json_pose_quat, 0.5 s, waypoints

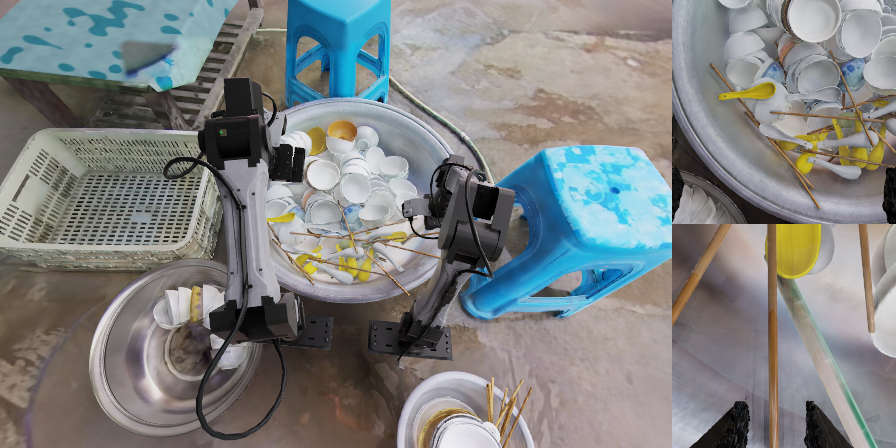R 344 -220 255, -1 0 -100, 100 8 -1, 29. L 276 194 568, 48 -1 -88, 0 -100 2, 94. Camera -115 41 1101, 45 2 -89, 8 -100 2
{"right": {"position": [0.344, -0.220, 0.255], "rotation": [0.004, -0.680, -0.733, 0.001], "gripper": 0.029}, "left": {"position": [0.276, 0.194, 0.568], "rotation": [0.008, 0.969, 0.004, 0.248], "gripper": 0.094}}

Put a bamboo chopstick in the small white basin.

{"right": {"position": [0.337, -0.223, 0.178], "rotation": [0.007, -0.676, -0.737, -0.003], "gripper": 0.028}}
